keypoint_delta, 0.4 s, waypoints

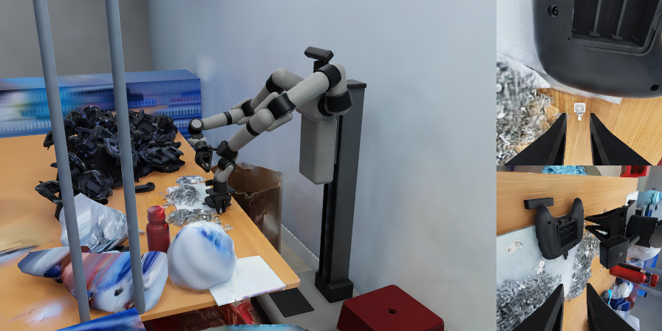R -175 711 1906, 29 56 -78, 19 -83 -52, 19. L -110 814 1704, 0 100 -1, 88 1 47, 20. Camera 832, 0 34 94, 100 0 0

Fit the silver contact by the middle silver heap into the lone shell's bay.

R500500500499504503501496498 L501506500504500504496500500
